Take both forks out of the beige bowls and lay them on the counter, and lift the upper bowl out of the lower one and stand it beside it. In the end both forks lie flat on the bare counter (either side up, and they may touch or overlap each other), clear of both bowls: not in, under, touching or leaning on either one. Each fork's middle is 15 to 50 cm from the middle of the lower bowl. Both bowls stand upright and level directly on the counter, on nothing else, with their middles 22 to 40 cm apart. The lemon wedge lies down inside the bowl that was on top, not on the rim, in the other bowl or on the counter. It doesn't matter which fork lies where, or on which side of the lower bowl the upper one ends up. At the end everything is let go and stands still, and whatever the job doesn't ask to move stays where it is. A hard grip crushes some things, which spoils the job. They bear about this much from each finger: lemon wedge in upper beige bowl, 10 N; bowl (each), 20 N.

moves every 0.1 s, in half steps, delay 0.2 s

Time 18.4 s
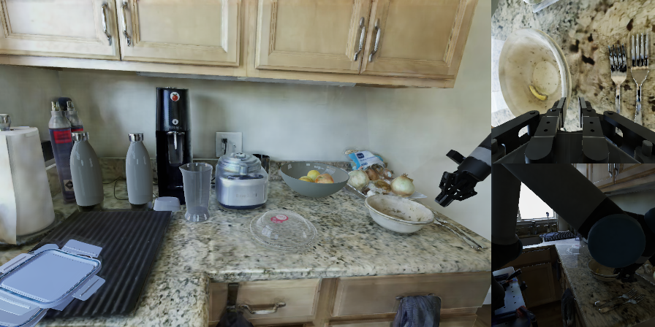C517 R671581438448585502585552501017

R491506506497500507500
R494506501
R496508499
R498506498
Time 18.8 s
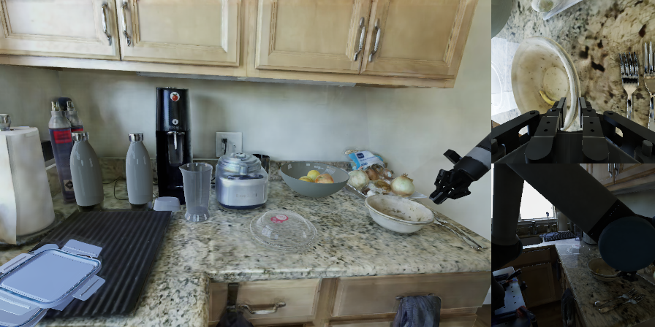C517 R669581441442582502582558500017

R498506498
hold
hold
hold
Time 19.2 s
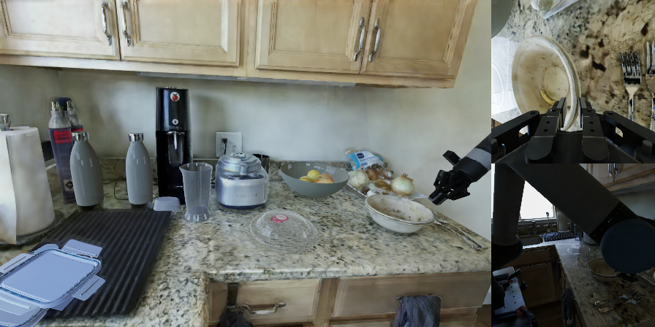C517 R669582441441581501581559500017

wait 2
R494510499501500504500
R486522499501502508500
R478534500501502508500
R471542499501502508500
R475534499
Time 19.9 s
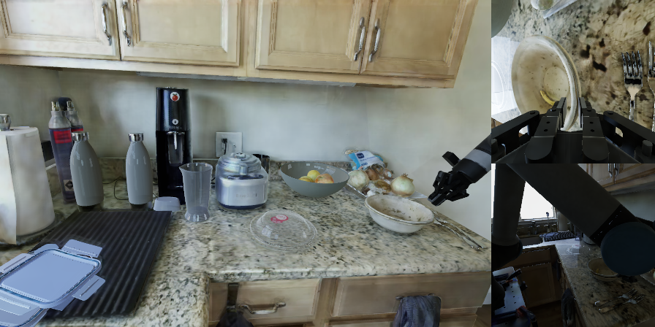C517 R668583441440580501580560500017

R482524499
R489514498
R494508499
R498504498
